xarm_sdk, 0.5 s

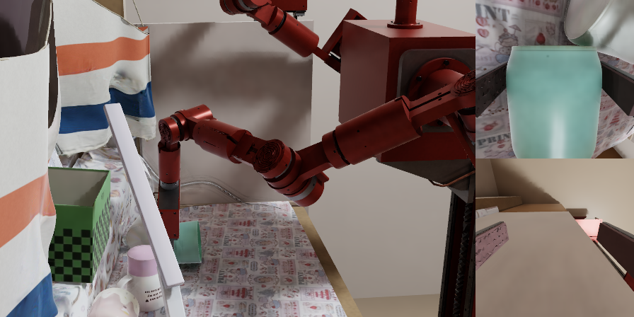R 176 -487 409, -1 1 -100, -100 1 1, 94. L 473 -51 47, 2 -35 -94, -4 -94 35, 86. Camera 458 1215 645, -10 -95 -31, -99 11 0
right.set_servo_cartesian([176.2, -486.8, 409.2, 179.6, 0.7, -90.8])
right.set_gripper_position(850)
left.set_servo_cartesian([473.0, -51.0, 46.9, 159.5, -2.2, -1.8])
left.set_gripper_position(779)

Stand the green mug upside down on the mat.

right.set_servo_cartesian([176.3, -486.8, 409.0, 179.6, 0.8, -90.8])
left.set_servo_cartesian([472.6, -51.6, 61.2, 159.0, -5.1, -2.1])
left.set_gripper_position(728)
